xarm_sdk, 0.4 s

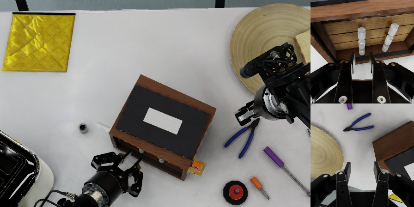R 423 -215 216, 23 13 -96, -49 87 0, 47. L 354 51 54, 63 -49 -60, -61 -79 0, 29. Camera 101 5 1175, 33 -1 -94, -3 -100 0
right.set_servo_cartesian([422.9, -214.8, 215.6, -179.9, 15.3, -150.8])
right.set_gripper_position(454)
left.set_servo_cartesian([354.1, 50.6, 53.7, -179.7, -53.1, -37.9])
left.set_gripper_position(280)

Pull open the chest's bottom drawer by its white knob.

right.set_gripper_position(464)
left.set_servo_cartesian([356.9, 50.2, 47.4, -179.8, -53.6, -37.7])
left.set_gripper_position(292)
